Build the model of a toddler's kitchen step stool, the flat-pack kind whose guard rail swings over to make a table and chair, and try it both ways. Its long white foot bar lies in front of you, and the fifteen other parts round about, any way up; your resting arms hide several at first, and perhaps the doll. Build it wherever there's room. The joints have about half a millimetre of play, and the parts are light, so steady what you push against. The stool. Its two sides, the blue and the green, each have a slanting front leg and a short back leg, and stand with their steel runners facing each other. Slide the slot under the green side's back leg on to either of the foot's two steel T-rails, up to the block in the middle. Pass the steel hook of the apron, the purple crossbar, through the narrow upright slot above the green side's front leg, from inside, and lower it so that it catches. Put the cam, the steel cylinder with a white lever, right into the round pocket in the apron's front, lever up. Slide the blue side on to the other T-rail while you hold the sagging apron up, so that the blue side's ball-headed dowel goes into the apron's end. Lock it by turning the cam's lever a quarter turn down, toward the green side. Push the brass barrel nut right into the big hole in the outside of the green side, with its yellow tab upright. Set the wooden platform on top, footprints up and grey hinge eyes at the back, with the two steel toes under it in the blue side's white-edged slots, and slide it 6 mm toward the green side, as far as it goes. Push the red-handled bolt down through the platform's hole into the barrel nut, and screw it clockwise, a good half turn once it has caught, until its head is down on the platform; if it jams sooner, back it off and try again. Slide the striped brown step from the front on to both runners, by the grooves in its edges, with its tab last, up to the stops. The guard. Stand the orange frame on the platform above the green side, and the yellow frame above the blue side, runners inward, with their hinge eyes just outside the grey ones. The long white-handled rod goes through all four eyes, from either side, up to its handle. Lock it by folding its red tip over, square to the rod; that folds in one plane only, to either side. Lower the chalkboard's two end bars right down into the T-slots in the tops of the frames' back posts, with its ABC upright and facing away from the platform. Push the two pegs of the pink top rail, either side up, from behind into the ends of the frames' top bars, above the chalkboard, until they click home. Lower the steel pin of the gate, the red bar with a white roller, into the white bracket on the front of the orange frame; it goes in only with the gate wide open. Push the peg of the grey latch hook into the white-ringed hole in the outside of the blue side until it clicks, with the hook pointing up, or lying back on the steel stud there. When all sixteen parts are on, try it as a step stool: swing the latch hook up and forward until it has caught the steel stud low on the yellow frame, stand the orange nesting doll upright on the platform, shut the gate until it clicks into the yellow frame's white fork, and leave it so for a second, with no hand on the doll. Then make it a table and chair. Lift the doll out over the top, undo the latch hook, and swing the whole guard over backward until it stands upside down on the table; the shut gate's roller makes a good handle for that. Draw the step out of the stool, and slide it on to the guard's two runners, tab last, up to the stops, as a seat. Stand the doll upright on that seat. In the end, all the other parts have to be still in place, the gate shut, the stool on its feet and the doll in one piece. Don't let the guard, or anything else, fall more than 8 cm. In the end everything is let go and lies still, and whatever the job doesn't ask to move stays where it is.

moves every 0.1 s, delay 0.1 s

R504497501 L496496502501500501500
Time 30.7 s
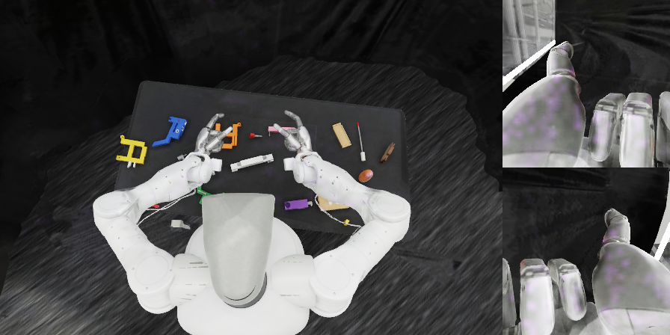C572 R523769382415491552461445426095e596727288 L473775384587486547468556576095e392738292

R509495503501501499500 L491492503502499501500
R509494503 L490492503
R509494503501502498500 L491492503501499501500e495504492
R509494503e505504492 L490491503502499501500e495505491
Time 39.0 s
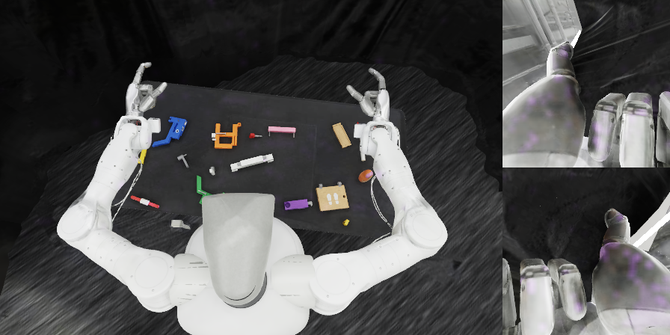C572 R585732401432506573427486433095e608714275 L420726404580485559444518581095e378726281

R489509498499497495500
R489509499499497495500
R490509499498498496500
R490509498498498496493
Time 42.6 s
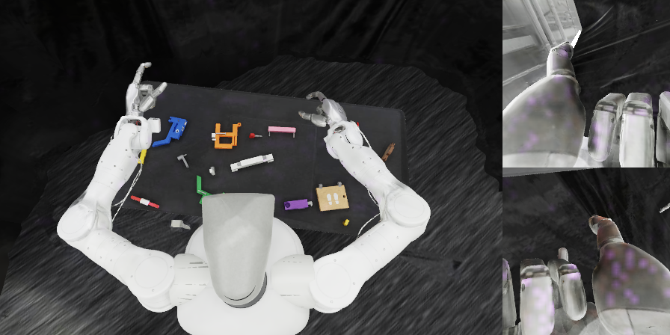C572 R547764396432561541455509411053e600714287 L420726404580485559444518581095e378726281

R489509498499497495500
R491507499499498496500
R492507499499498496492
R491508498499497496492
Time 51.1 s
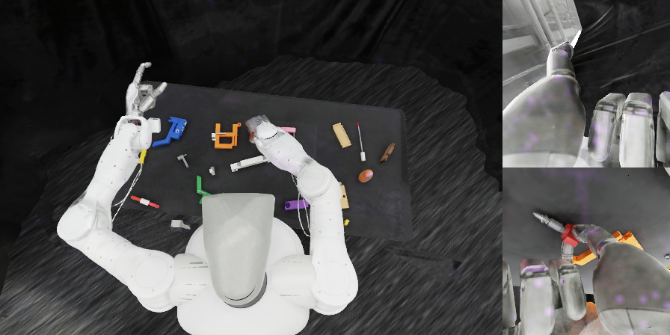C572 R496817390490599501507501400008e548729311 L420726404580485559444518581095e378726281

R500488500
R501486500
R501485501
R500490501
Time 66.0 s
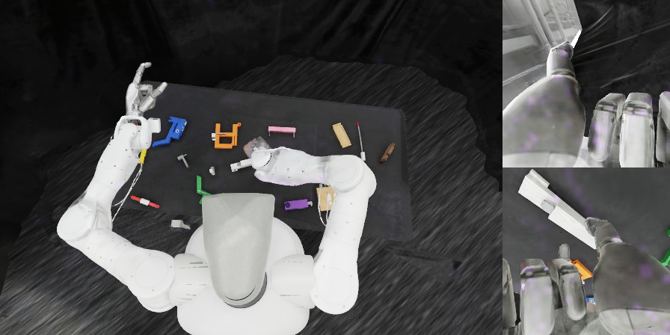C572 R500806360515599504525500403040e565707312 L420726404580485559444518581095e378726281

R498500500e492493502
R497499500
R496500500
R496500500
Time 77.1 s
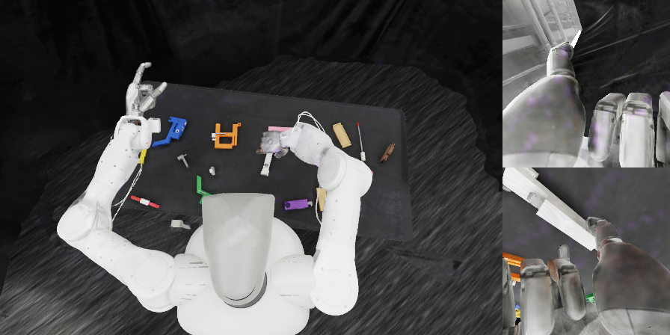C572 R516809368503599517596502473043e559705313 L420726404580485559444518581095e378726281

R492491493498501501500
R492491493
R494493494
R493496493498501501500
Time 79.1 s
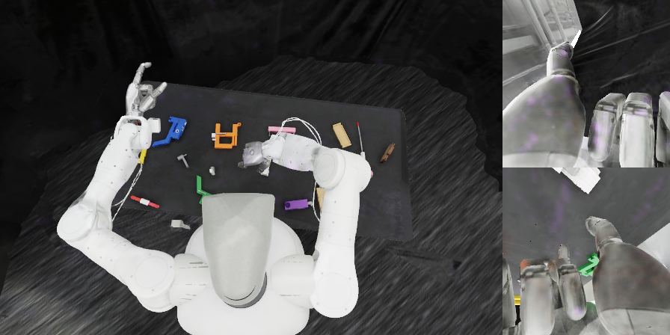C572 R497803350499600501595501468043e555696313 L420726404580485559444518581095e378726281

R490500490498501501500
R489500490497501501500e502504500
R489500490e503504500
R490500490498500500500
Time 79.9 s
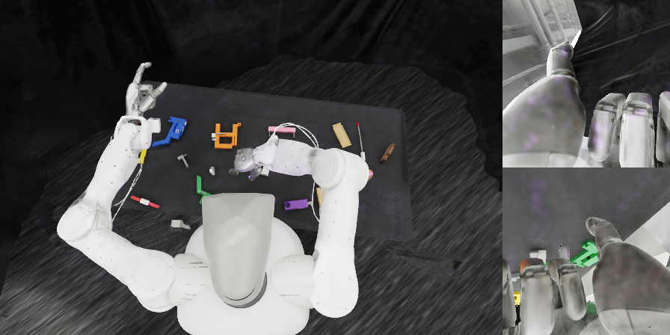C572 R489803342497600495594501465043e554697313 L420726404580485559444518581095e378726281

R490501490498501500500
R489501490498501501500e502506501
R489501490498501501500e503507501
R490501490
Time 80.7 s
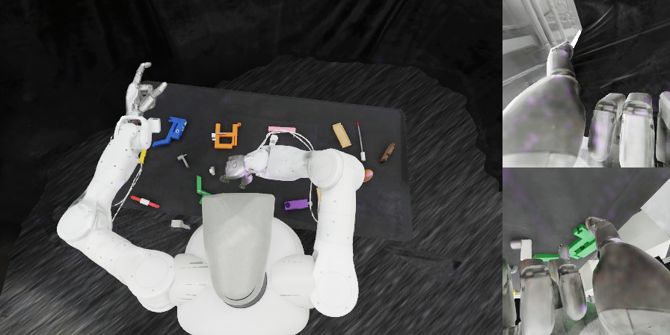C572 R480804334495599490593501463043e553699314 L420726404580485559444518581095e378726281

R491503491498501500500
R491503492e503510501
R492503494e505510500
R494502495499501501500
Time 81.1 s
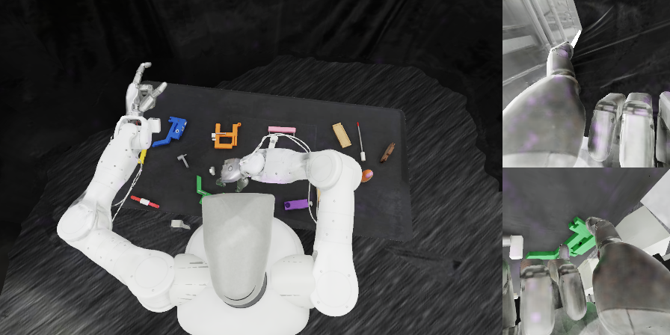C572 R476805330495599488593500462043e552701314 L420726404580485559444518581095e378726281

R494502494
R494502495499501500500
R495502495
R496502496
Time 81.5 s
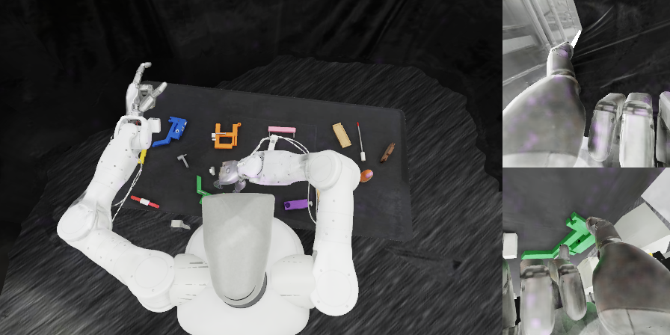C572 R474806329494599487592500461043e552703314 L420726404580485559444518581095e378726281

R496502496499501501500e504508500
R496501496e506509500
R497501497
R497501498
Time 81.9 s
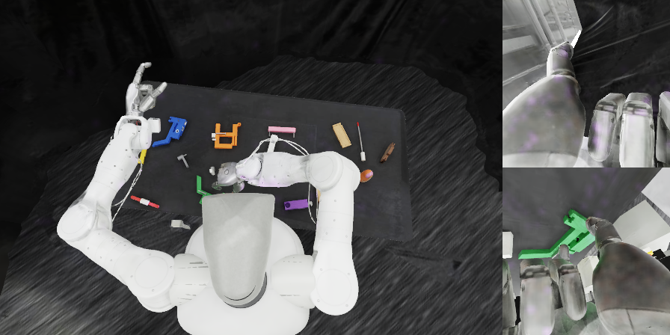C572 R472806327493599486592501460043e552705314 L420726404580485559444518581095e378726281

R497502498
R497502498
R497502498499501500500
R497502498e504508500
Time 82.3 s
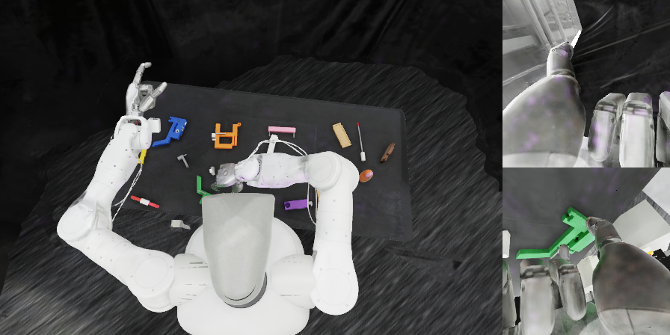C572 R471807326493599486592501460043e552706314 L420726404580485559444518581095e378726281

R498502498e505508499
R498502498
R497502498
R497502498
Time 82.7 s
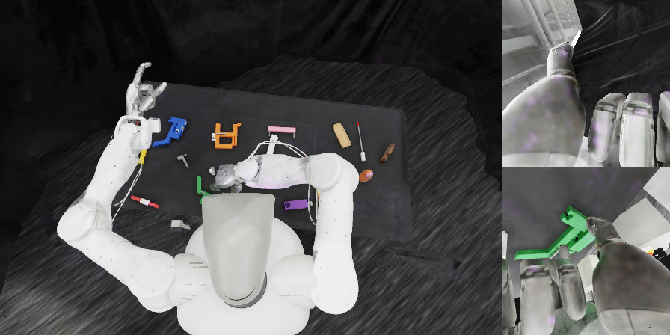C572 R470808325493599485591500460043e553709314 L420726404580485559444518581095e378726281

R498502498
R498501498
Re504506499
Re505505499
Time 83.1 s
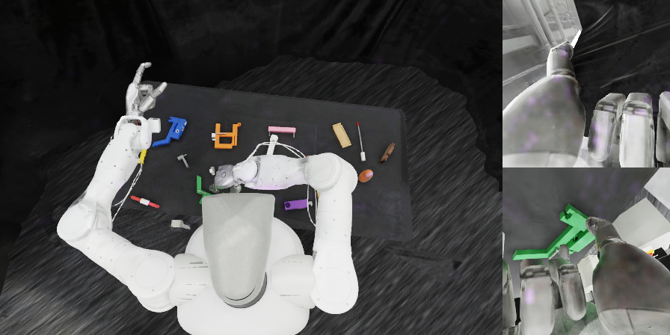C572 R469808325493599485591500460043e552709314 L420726404580485559444518581095e378726281

hold
hold
hold
R500505500
R500509499
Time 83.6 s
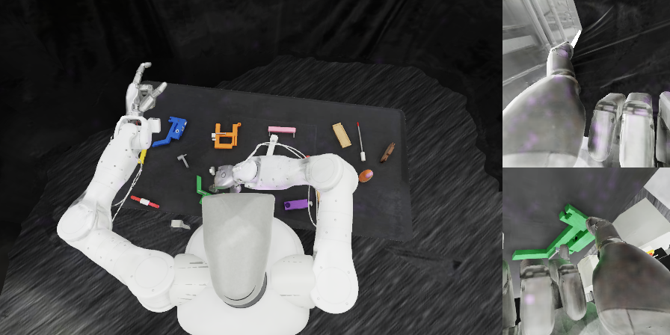C572 R469809325493599485591500459043e553711314 L420726404580485559444518581095e378726281

R500512498
R500514499
R500515499
R500509499
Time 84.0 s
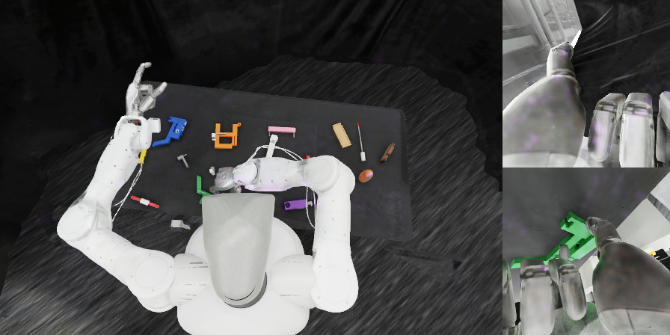C572 R469814324493599485591500459043e552714314 L420726404580485559444518581095e378726281

R499506499e503511498
R499508499e504513498
R500508498
R500505498
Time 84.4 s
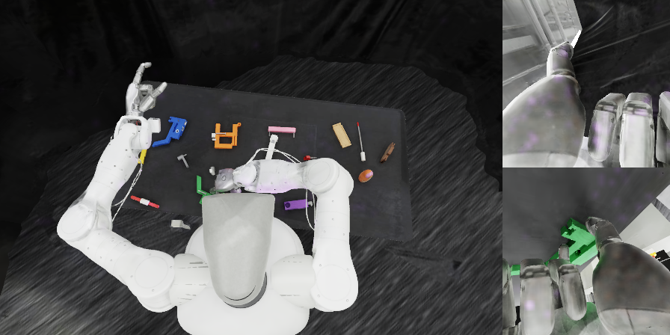C572 R469817324493599485591500459043e552718313 L420726404580485559444518581095e378726281

R499503499499500500491
R498503499499501500491
R498502498500500500490
R499502498500500500495
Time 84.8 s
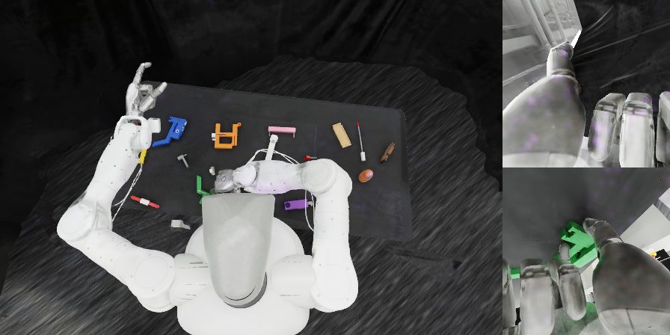C572 R469819323493599485591500459035e552720313 L420726404580485559444518581095e378726281

R499501499500500500495e504507498
R499501499e505507498
R500501500500500500473
R500501500500500500474
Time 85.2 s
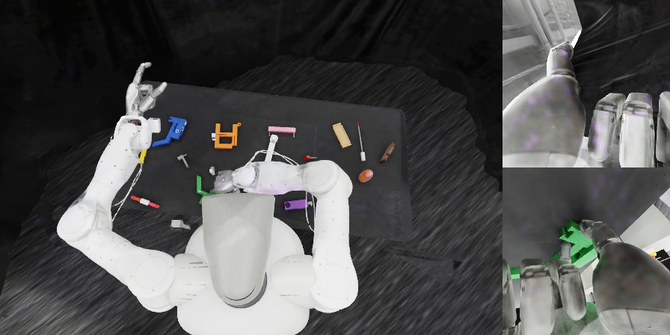C572 R468819323493599485591500459024e552721313 L420726404580485559444518581095e378726281

R501500500500500500482
R501500500500500500482
R500500500500500500482
R500496500
R500492500
R500488501
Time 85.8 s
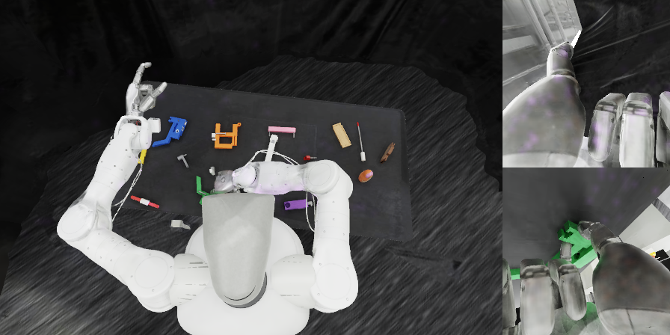C572 R468818323493599484591500460021e553721313 L420726404580485559444518581095e378726281

R500486501
R500485501
R500491500
R500493500
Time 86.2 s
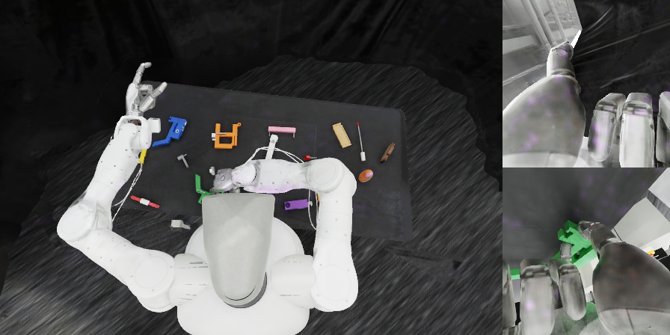C572 R468813323493599485591500460021e555717313 L420726404580485559444518581095e378726281

R500491500
R499494501
hold
hold
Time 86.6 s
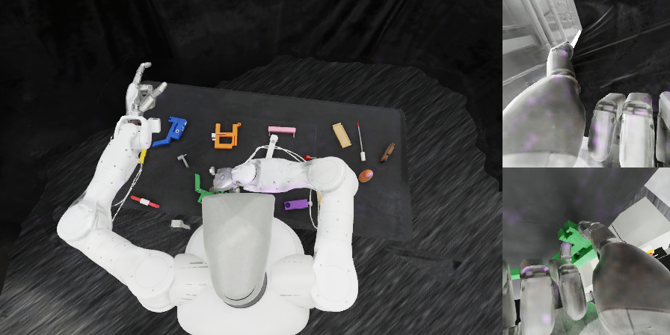C572 R468810323493599485591500459021e556716313 L420726404580485559444518581095e378726281

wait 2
R502496501497501500490 L504501496500503500500
R503493501495503501490 L508502492500506501500
R503492502494503501490 L509503490501506501500
R504491501494502501490 L509503490501506501500
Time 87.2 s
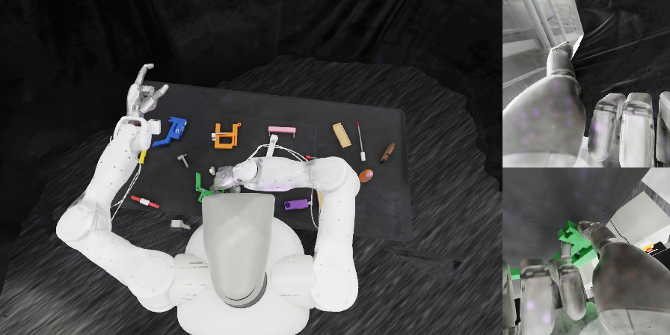C572 R469809323492598480590499457021e557715313 L422726402583485554448518584095e377726280

R504491502494502501490 L510503490500507501500
R503491502494503501490 L509503490500507501500
R503492501494503501490 L509503490500507501500
R504492501494502501490 L510503490500507501489
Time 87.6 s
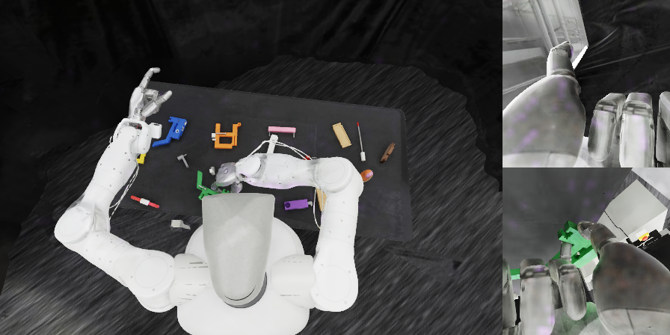C572 R470805323489595471589496454021e559715313 L426727398588486545457517589095e377725279

R504491502494502501490 L510503490501507501489
R504491502494503501490 L509503490501507501500
R504491502494503502490 L509503491500506501500
R503492501493503502490 L510503491500506501500
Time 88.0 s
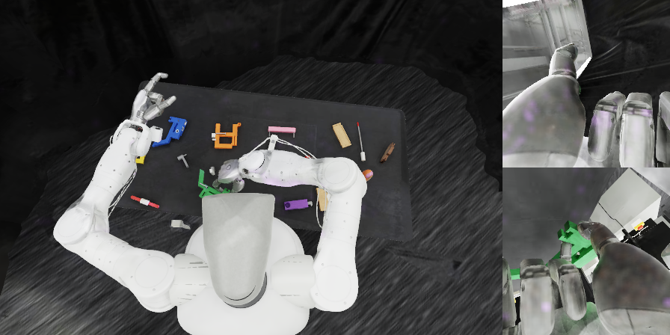C572 R472801324486592463587494451021e562715312 L430728394592487536466515593084e376725278

R503494501495502501490 L508502492500506501500
R503493501495502501490 L507502492500506501490
R503492501494502501490 L509502491500506501490
R503492502494502501490 L510503490500506501500
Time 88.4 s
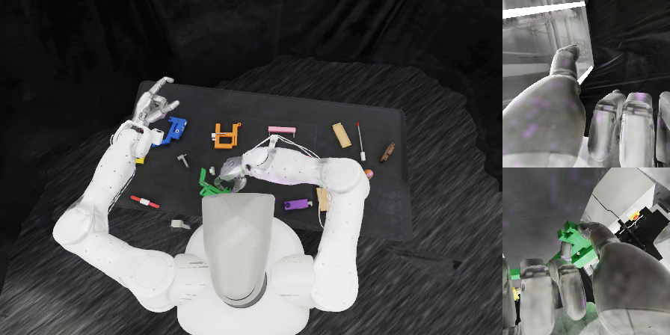C572 R473798324483588456585491448021e564715311 L434729390595488528474515595077e376725278

R504491501494503501490 L510503490501507500500
R504491501494503501490 L509503490501507500500e501506499
R503493501495502501490 L508502492500505501500
R503493501495502501490 L508503493500505501491
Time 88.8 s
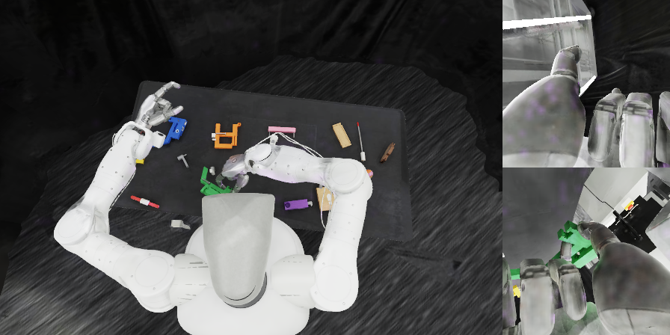C572 R474795325479584449583488446021e566715311 L438730386598488518483514598074e376726278

R503492501494502501490 L509502491500507501491
R503492502494502501490 L510503490500507501500
R504492501494503501490 L510503490500507501500
R504492501493503501490 L510503490500507501500
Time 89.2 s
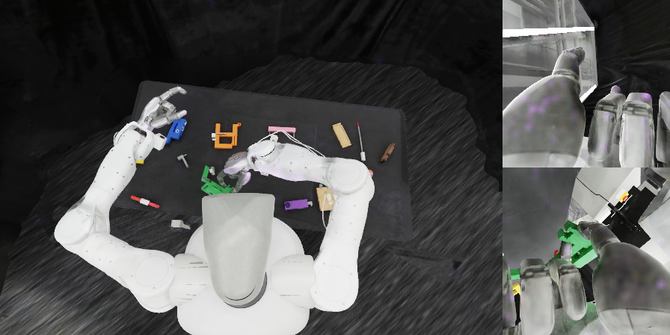C572 R476791325476579443582485444021e568714310 L441731382599490509492514599065e376726278

R503493501495502501490 L508501493501505501500
R503493501495502501490 L508502493501505500490
R503492501494502502490e507506497 L509502491500507500490
R503492501494502502490e507507496 L510503490500507501500
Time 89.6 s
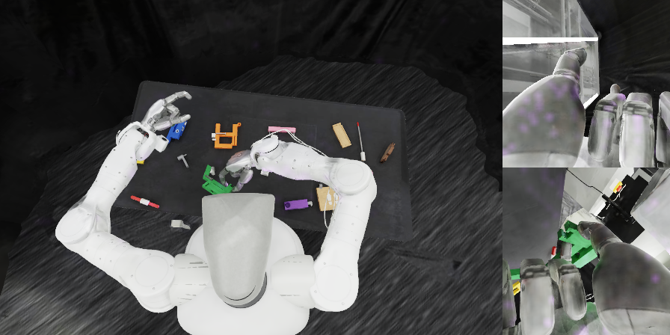C572 R477788326473573438580481443021e569715310 L445732378600491500501513599058e377727279

R504492501494503501490 L510502490501507501500e502508500
R504491501494503501490 L511503490500507501500e503509500
R503493501495502501490 L508504493499505501500
R502493501495502501490 L508502492500505501491
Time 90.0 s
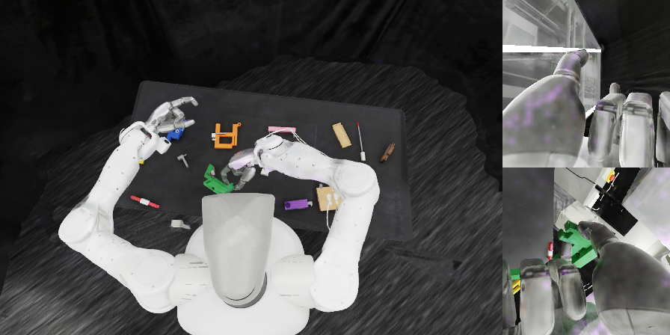C572 R479785326469567433578478441021e572716308 L449733374599492490511513599055e378729279

R503492501494502501490 L509502491501506501491
R504492501494502501490e507508496 L510503490501507501500
R504492501494503501490e508509495 L510503490500507501500
R504492502493503501490 L510502490500507500500
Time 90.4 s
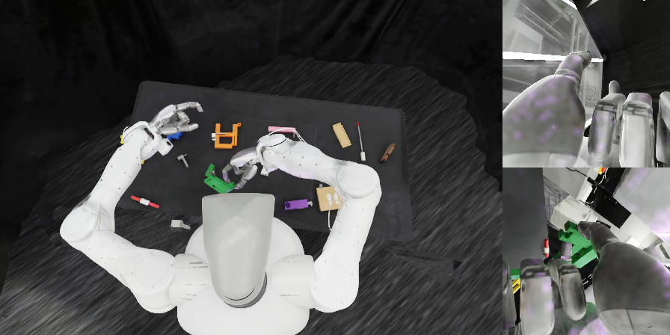C572 R480782327465561428576474441021e574718307 L453734370598494481519513597046e379730280

R502493501495502501490 L508502493500506500500e504508502
R502493501495502501490 L508502493500506501500e504509502
R503492501494502501490 L510504491500506501500
R504492501494503502490e507508495 L510503490500506501500
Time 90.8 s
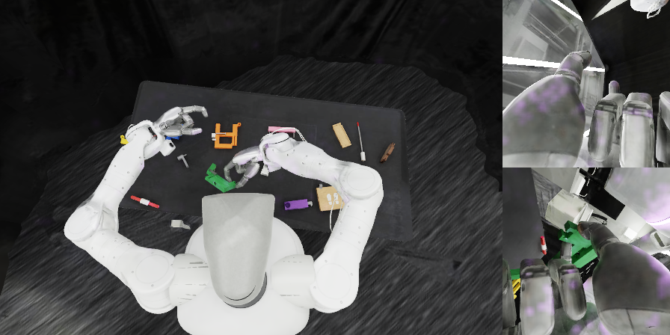C572 R481778327462554425575470441021e576719306 L456735367596495472528513595046e380732281

R504492501494503502490e508509494 L510503490500507501500
R504492501494503501490 L510502490501507501500
R503493502495502501490 L508502492501506500500
R503494501495502501490 L508502492500506500500e505509502
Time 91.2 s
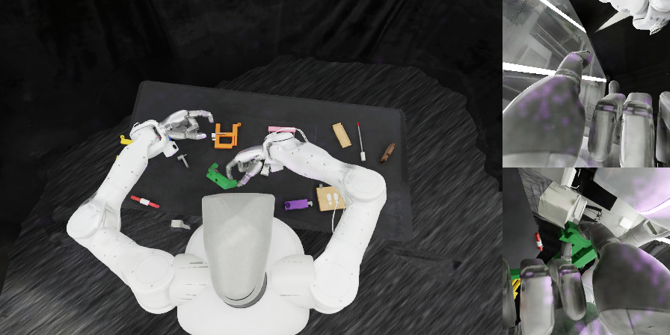C572 R482775328458546422573467440021e578721305 L460736362593496463537512592046e381733282

R503492501494502501490 L510502491500506501500e505510502
R504492501494502501490e506508495 L511504490500506501500
R504492502494503501490e507509494 L510503490500507501500
R504492501494503501490 L510503490500507501500
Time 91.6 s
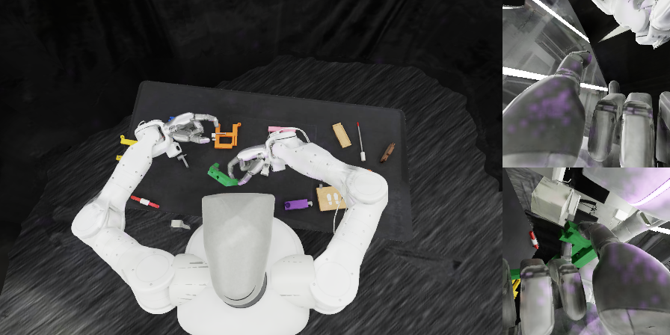C572 R484772328454539420572463441021e580722303 L464737358589497455545513588046e383735284

R502493501495502501490 L508502493501505500500
R503493501494502501490 L508502492500506500500
R504492501493503501490 L509502491500507501500
R504491502493503501490e507507494 L510502491501507501500e507509503
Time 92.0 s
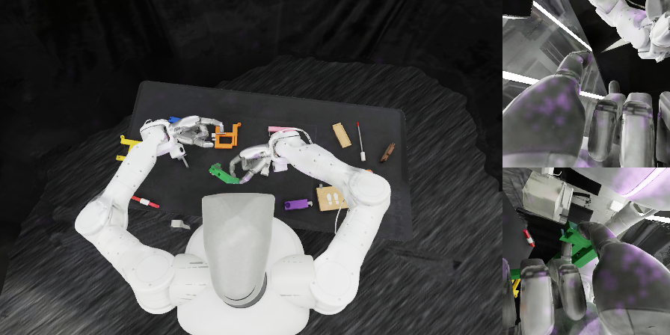C572 R485769328451531419570459442021e582723302 L468738355585498447553513584046e385736285

R504491501493503501490e506508494 L510502490500507501500e508510503
R504491501494503501490 L510504490500506501500
R504489502493503502490 L508502493500505501500
R505488502491504502490 L506501495500504500500
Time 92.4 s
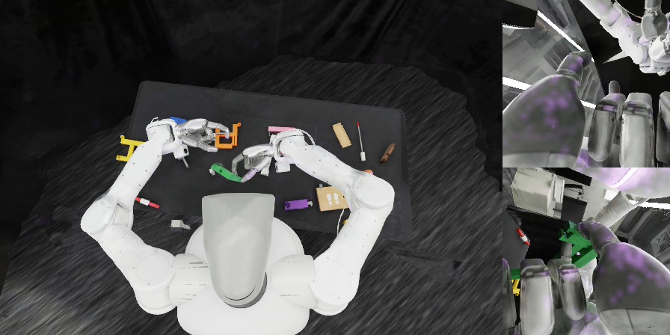C572 R487764329446521418569454443021e584724300 L472739351579499439560513579046e387739287

R506488502490504502490 L505501495500503500500
R505490502492503501490 L504501496500503500500
R504490501492503501490 L502501498
R505487501491504502490
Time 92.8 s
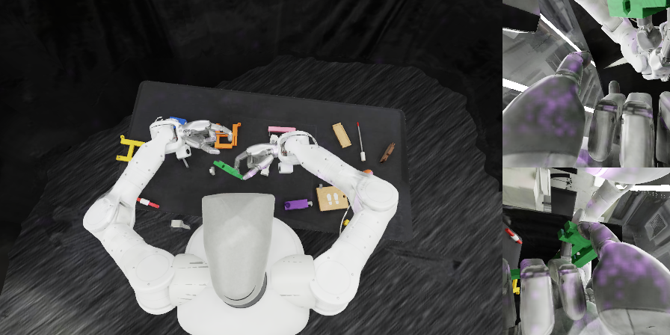C572 R489760330442509419567449446021e586724298 L473739349577500436564513576046e388739288

R506487502491504502490
R505490502492503501490
R504491501493503501490
R504491501494503501490 Le502505498
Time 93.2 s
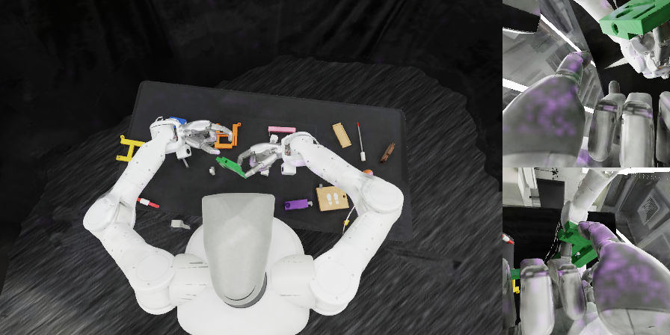C572 R491755330437497422566444449021e589723296 L473739349576500435564513576046e389739288

R504491502494503501490 Le502506498
R503492502494503501490
R503493501495502501490
R503494501496502501490
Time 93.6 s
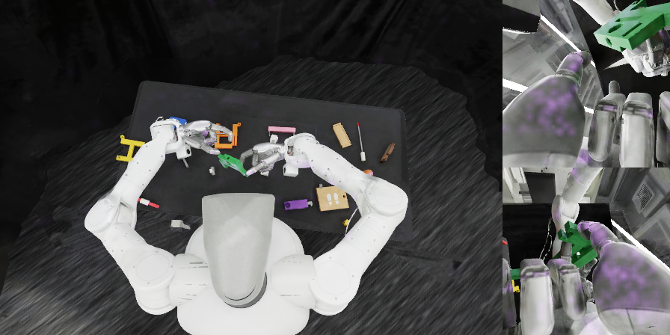C572 R492751331434489425565441452021e591722295 L474739349576500435564513576046e389740288

R502495501496502501490
R502495501496502500490
R502495500496501500490e502493500
R502496501497501501490
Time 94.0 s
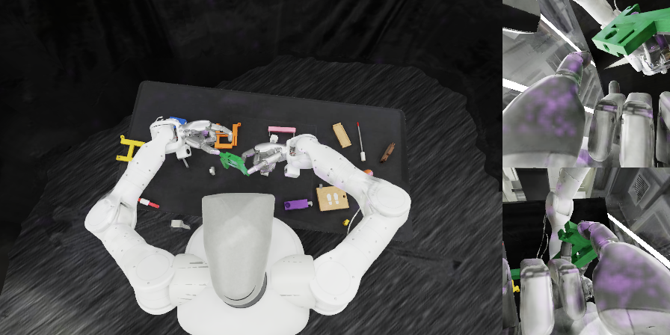C572 R493749331433484428564438454021e593721294 L473739349576499435564513576046e389740288

R502496501498501501490
R502496500498501501490
R501496500497501500490
R501497501497501500490
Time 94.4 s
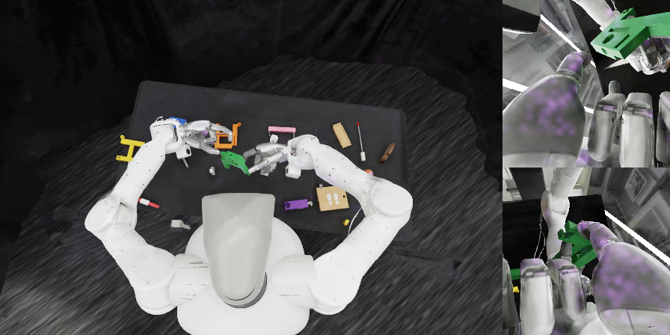C572 R494747331432480430564438455021e593720294 L473739349576500435564513576046e389741288

R501497501498501501490
R502497501498501501490
R502497500498501500490
R501497500498501500490
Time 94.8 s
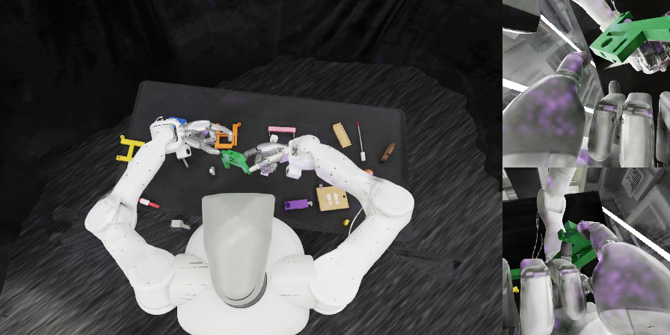C572 R494746331431477431564437457021e594719293 L473739349576500435564513576046e389741288

R501497501498502500490
R501497501497501500490
R502496501497501501490
R501498500
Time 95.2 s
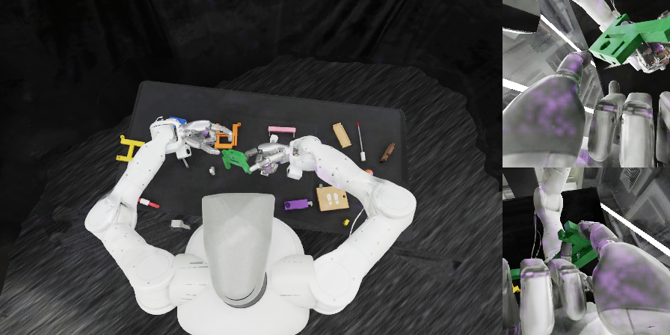C572 R495744332430474434564435458021e595719292 L473739349576500435564513576046e389741288

hold
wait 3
L503502497
L506503494500499501500
L504502495
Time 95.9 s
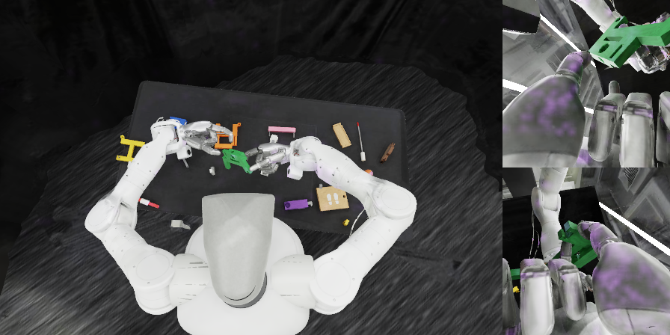C572 R495744332430474434564435458021e595719292 L474740348576500435564513576046e389741287

L503503496
L504504496
L505504496
L505504497
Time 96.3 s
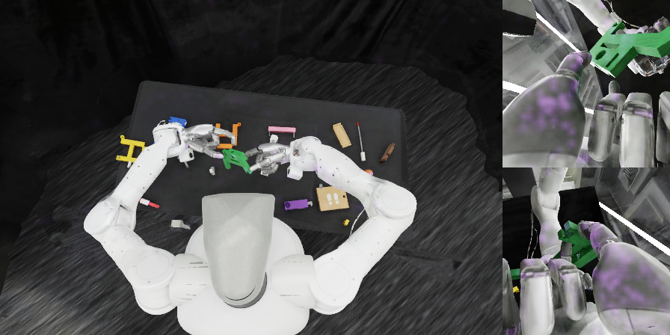C572 R495744332430474434564435458021e595719292 L476741346577500436563514576046e388741286

L504504497
L504503497
L503503497
L502502498
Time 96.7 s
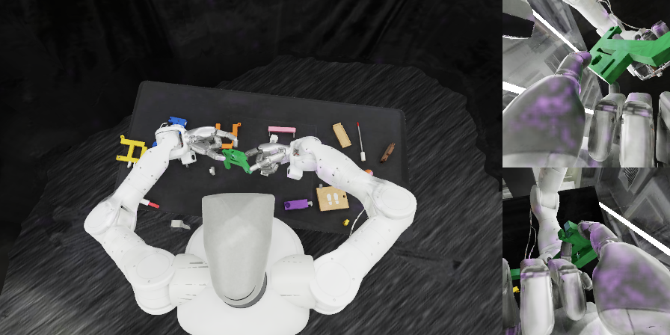C572 R495744332430474434564435458021e595719292 L478742344577500436563514576046e388742285

L502502499500499500494
L503502499500499500494e502506497
L502502498e502507497
L503502497
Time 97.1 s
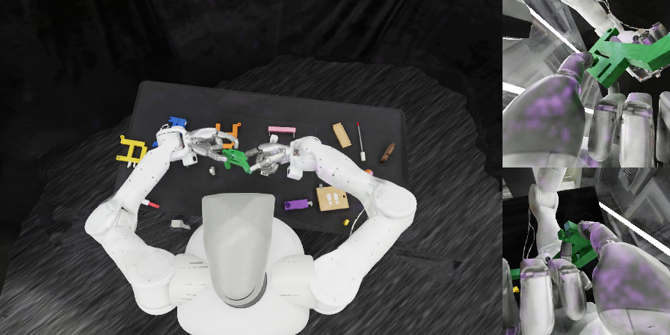C572 R495744332430474434564435458021e595719292 L479743344577500437563514577041e388743285

L503502498
L503502499
L503502498
L502501499
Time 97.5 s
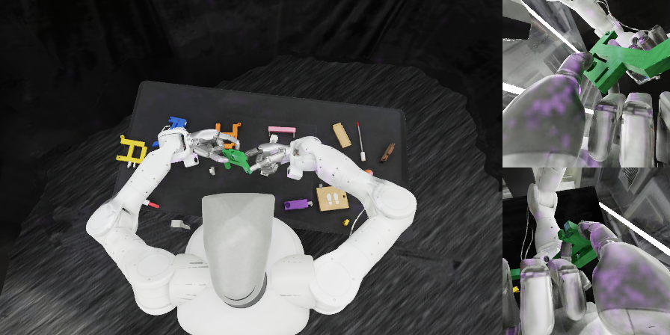C572 R495744332430474434564435458021e595719292 L480744343577500436563514577041e389744284

L501500500500500500493
L502499500500500500493
L502498499500500500490
L502498499500500500493
